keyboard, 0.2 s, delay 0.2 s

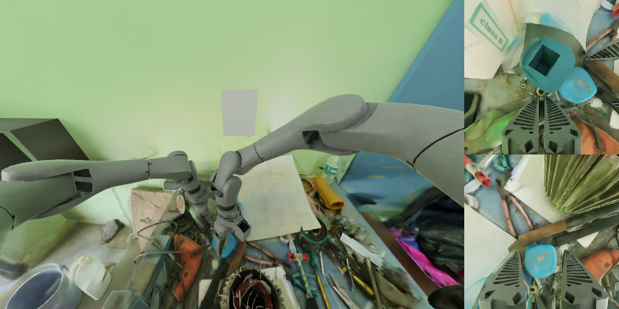R -16 634 323, 1 100 -2, -71 -1 -70, 105. L -112 649 445, 19 98 7, 31 1 -95, 10. Base. Camera 702, 0 51 86, 100 1 0

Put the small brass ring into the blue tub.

R> a1 r1 w2 L> d2 r2 w1 z6
